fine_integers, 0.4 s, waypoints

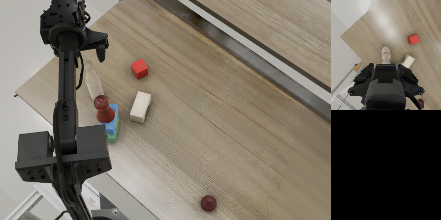R 230 243 174, 1 1 -100, 79 -62 0, 50. Camera 7 -146 833, 32 27 -91, 65 -76 0
23018,24256,17394,-28180,-13735,-245,4960

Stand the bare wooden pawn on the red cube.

23078,24056,14197,-28287,-13750,-120,4960
